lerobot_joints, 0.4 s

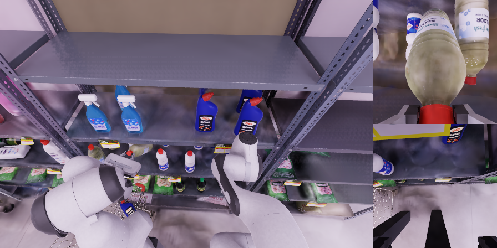R joints -1 -39 1 -158 1 121 46, 334 -227 318, 4 0 -100, -2 -100 0, 78. L joints 51 -2 -18 -162 -128 103 29, 442 342 236, 96 -30 -2, 30 96 0, 30. Camera -82 -20 1149, 64 4 -76, 5 -100 0
{"right_j1.pos": -0.6, "right_j2.pos": -39.3, "right_j3.pos": 0.7, "right_j4.pos": -158.3, "right_j5.pos": 0.9, "right_j6.pos": 121.0, "right_j7.pos": 46.1, "right_grip.pos": 100, "left_j1.pos": 50.7, "left_j2.pos": -1.9, "left_j3.pos": -18.3, "left_j4.pos": -161.8, "left_j5.pos": -128.4, "left_j6.pos": 103.2, "left_j7.pos": 29.2, "left_grip.pos": 38}

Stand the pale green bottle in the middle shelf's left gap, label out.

{"right_j1.pos": -0.6, "right_j2.pos": -39.3, "right_j3.pos": 0.7, "right_j4.pos": -158.3, "right_j5.pos": 0.9, "right_j6.pos": 121.0, "right_j7.pos": 46.1, "right_grip.pos": 100, "left_j1.pos": 49.1, "left_j2.pos": -4.8, "left_j3.pos": -18.3, "left_j4.pos": -162.2, "left_j5.pos": -131.0, "left_j6.pos": 101.1, "left_j7.pos": 27.1, "left_grip.pos": 0}
